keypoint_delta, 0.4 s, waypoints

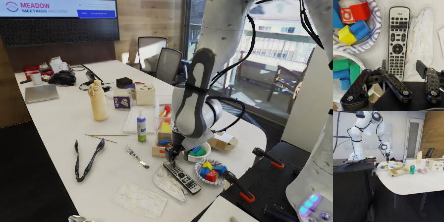R 67 562 614, 0 100 -1, -80 -1 -59, 66. Camera 648, 1 46 89, 100 -2 0

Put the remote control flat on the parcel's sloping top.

R501567499504498505496500500
